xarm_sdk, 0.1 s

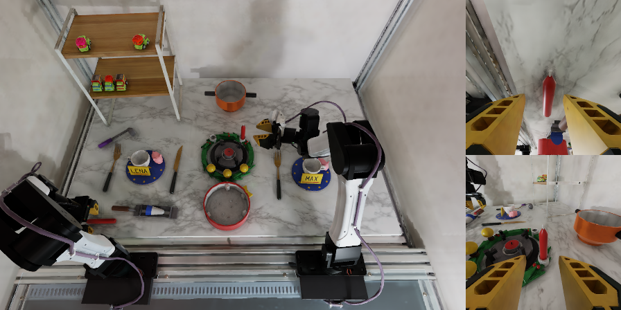R 433 -111 81, 27 94 -18, 96 -28 0, 43. L 128 426 24, -1 -18 -98, 100 1 -1, 49. Camera -109 -6 850, 50 -1 -86, -1 -100 1
right.set_servo_cartesian([432.8, -110.6, 81.2, -179.4, -79.7, 73.2])
right.set_gripper_position(392)
left.set_servo_cartesian([128.5, 426.4, 24.0, -179.4, 10.5, 90.7])
left.set_gripper_position(448)

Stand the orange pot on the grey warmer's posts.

right.set_servo_cartesian([432.8, -110.6, 81.2, -179.0, -79.6, 72.7])
right.set_gripper_position(398)
left.set_servo_cartesian([133.2, 428.5, 15.0, -180.1, 10.0, 90.1])
left.set_gripper_position(455)
